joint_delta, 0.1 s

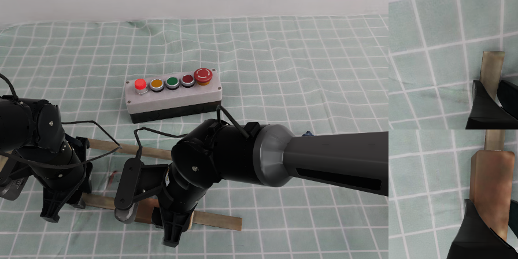R joints 53 115 -76 10 38 -33, 239 90 22, 6 33 -94, 98 -18 0, 38. L joints -10 97 -49 0 45 -86, 275 241 14, 0 0 -100, 98 -19 0, 21. Camera 30 31 517, 60 2 -80, -2 -100 -3

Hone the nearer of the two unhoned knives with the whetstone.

R461437621537459436494 L501504506499497502479
